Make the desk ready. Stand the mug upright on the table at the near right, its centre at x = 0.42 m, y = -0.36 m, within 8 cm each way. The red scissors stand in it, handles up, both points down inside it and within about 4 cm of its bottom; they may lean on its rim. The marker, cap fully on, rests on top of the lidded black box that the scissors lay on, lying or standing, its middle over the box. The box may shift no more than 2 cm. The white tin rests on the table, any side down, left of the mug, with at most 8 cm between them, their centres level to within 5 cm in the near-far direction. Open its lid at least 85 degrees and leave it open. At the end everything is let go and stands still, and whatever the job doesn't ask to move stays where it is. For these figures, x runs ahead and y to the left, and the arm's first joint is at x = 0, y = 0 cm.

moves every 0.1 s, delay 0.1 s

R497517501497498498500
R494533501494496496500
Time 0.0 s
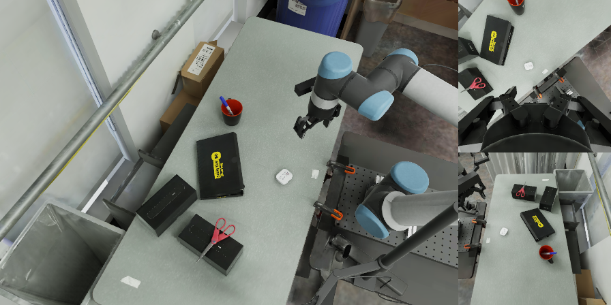C559 R567743412501600501589499545085

R490559502490493493500
R486581502487490491500
R484597502484488489500
R483606502482487488500
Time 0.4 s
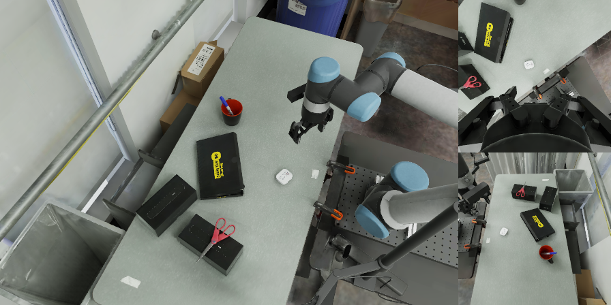C559 R564754413506600495587498550085

R482611502481487487500
R482613501481486486500
R483614501481486486500
R483613500481486487500
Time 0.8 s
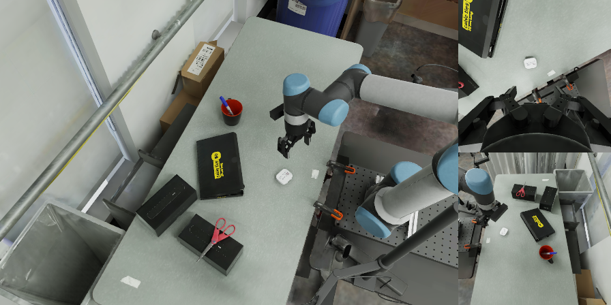C559 R559783415519596479580497560085

R486602500483488488500
R487590500484489490500
R491564499489492493500
R495541499493495495500
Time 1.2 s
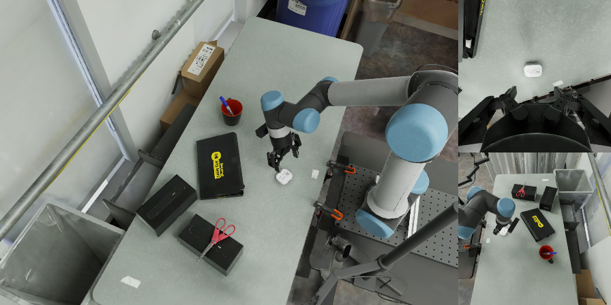C559 R555807416530590469573499568085

R498523498496497497500
R499512498498498498500
R500506498
R500503499
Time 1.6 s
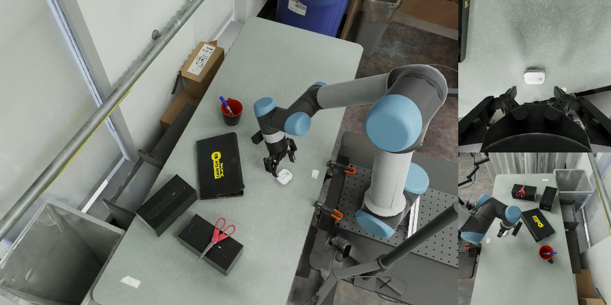C559 R554812415533588467572500570085

hold
hold
hold
hold
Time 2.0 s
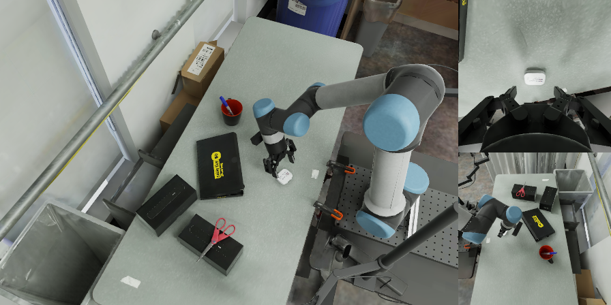C559 R554813415533588467571500570085

hold
R502504498496501496500
R503508497492501492500
R504514495488501488500
R505518494485501486500
R504520495486501487500
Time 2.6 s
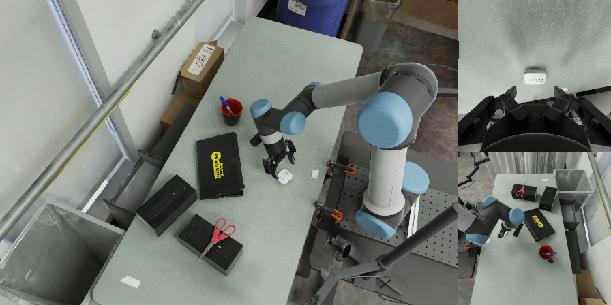C559 R555814414538584462571500570085

R503521496488501489500
R502518497492501492500
R502516499495501495500
R501512499497501497500
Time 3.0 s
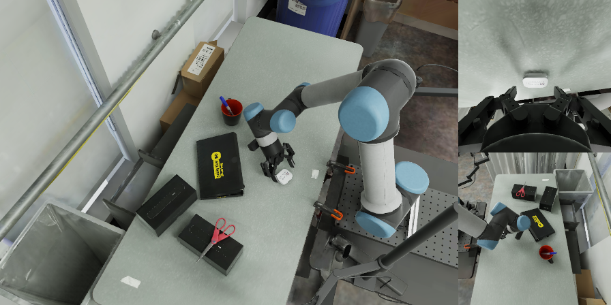C559 R556819413546575453572500570085

R501509500
R500506500
R500504501
R500503501500501500460
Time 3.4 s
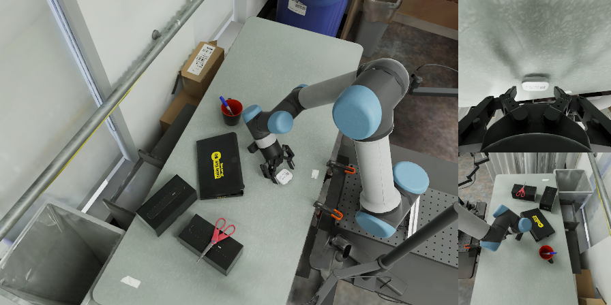C559 R556821413547574452572500570085

R500502501500501500460
R500502501500501500460
hold
R500501500500500500460
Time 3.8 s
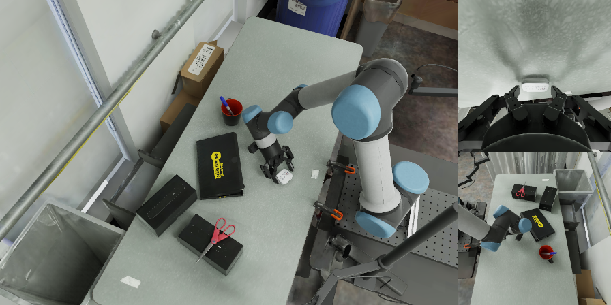C559 R556822413547574452572500570057

R500501500500500500460
R500499500500500500460
R500499500500500500460
R500497500504500505490
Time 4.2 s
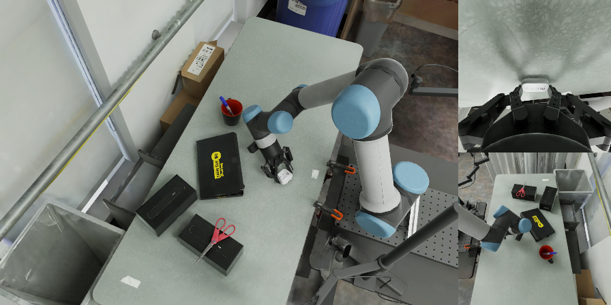C559 R556822413546574452572500569057

R500495500509500509490
R501490499515500515490
R501486499521500521490
R502479498525500524490
R503473497527500526490
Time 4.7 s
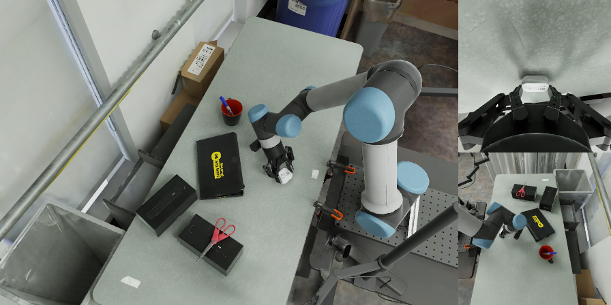C559 R556820413538583460572500569057

R503465496528500527490
R503459496528500528490
R503458496525500525490
R503459496522500522490
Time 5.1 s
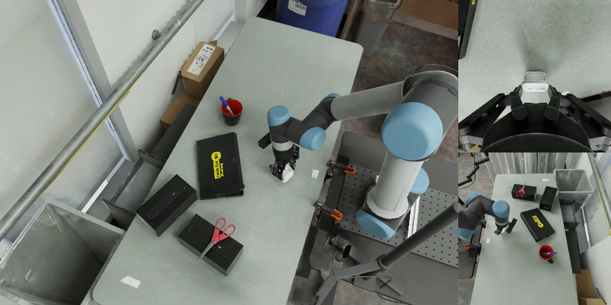C559 R556813413518596481572500569057

R503470497516500515490
R502480497510500509490
R502489498506500505490
R501494498503500502490
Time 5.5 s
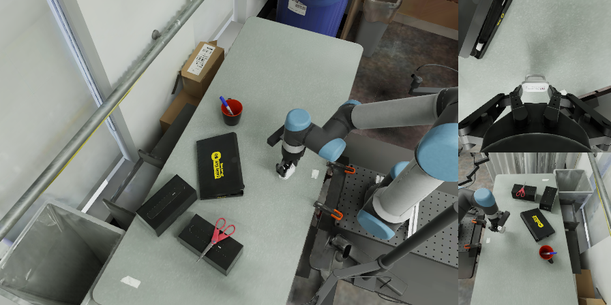C559 R557805412503600496572500569057

R501497498
R501498498
R501499498
hold
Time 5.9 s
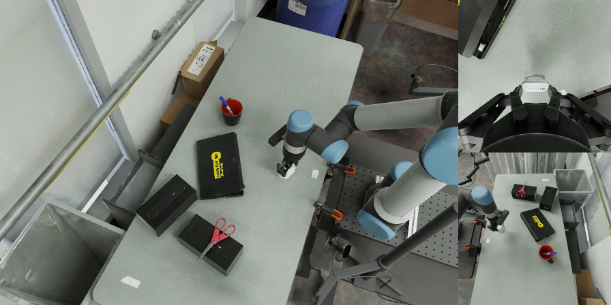C559 R557804412503600497572500569057

hold
hold
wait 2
R500501513498490506490
R500502524496481512490
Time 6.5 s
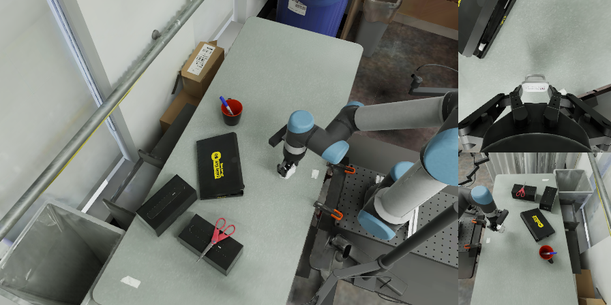C559 R557804412503600498572500570057

R500502539494470519490
R500503549492462524490
R500503555492456528490
R501503559491453530490
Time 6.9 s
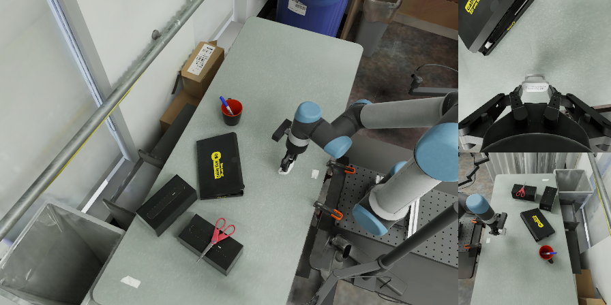C559 R557805421489599490551514585057

R501503561491452531490
R502503562491451531490
R502502563491451532490
R502502563491451532490
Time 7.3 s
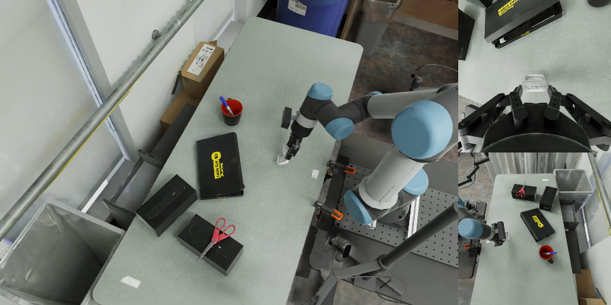C559 R558806433474594477514528595057

R503502563491452532490
R503502563490452532490
R503502563490452532490
R504502563490452532490
